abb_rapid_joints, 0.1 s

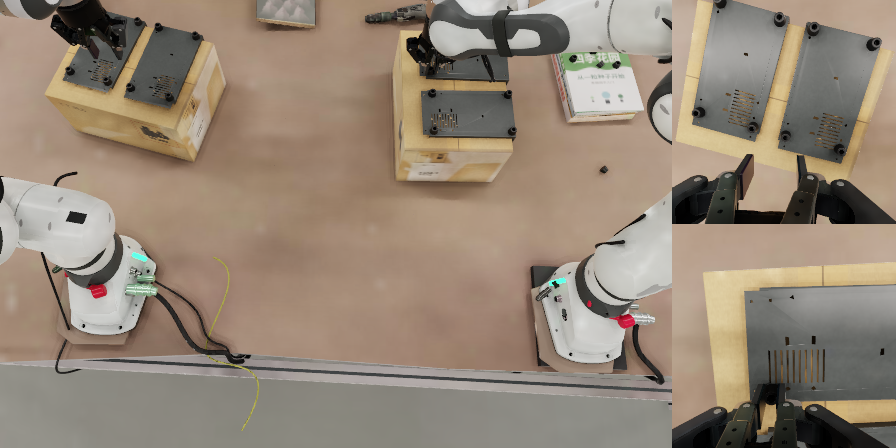R joints 23 13 16 -117 -4 129 41, 455 -164 190, 0 -1 -100, 2 -100 1, 15. L joints -9 -30 5 -148 3 118 -6, 378 509 294, 0 0 -100, 2 -100 0, 44. Camera -278 22 1205, 33 1 -94, 5 -100 1
T_ROB_R: MoveAbsJ [22.6,12.5,16.1,-117.2,-4.0,129.0,41.1], vmax, fine, tool0;
T_ROB_R: g_MoveTo 15.4;
T_ROB_L: MoveAbsJ [-9.1,-29.6,5.0,-147.8,3.3,117.9,-6.3], vmax, fine, tool0;
T_ROB_L: g_MoveTo 44.4;

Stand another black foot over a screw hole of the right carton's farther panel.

T_ROB_R: MoveAbsJ [22.6,12.1,16.1,-117.5,-3.9,128.9,40.9], vmax, fine, tool0;
T_ROB_R: g_MoveTo 0.5;
T_ROB_L: g_MoveTo 43.7;
